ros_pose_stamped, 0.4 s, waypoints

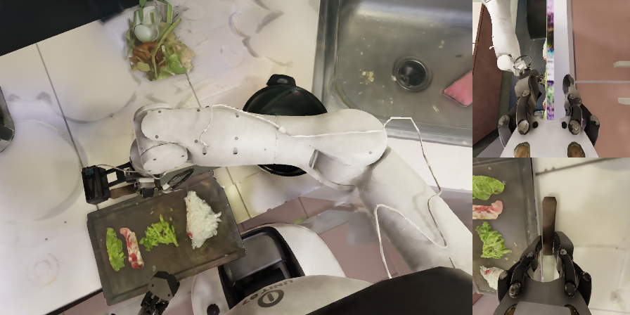R 397 177 17, -8 46 -88, 99 -9 -13, 22. L 181 184 5, 61 -79 0, 0 0 -100, 44. Camera 233 3 786, 18 -8 -98, -39 -92 0
right_pose: {position: {x: 0.3968, y: 0.1765, z: 0.0173}, orientation: {x: -0.726, y: -0.644, z: -0.129, w: 0.204}}
right_gripper: {position: 0.0220}
left_pose: {position: {x: 0.1812, y: 0.1842, z: 0.0054}, orientation: {x: -0.229, y: 0.669, z: -0.670, w: 0.225}}
left_gripper: {position: 0.0444}

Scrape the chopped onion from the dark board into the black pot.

right_pose: {position: {x: 0.3967, y: 0.1765, z: 0.0170}, orientation: {x: -0.726, y: -0.644, z: -0.128, w: 0.204}}
right_gripper: {position: 0.0000}
left_pose: {position: {x: 0.1831, y: 0.1797, z: 0.0059}, orientation: {x: -0.232, y: 0.666, z: -0.670, w: 0.231}}
left_gripper: {position: 0.0000}
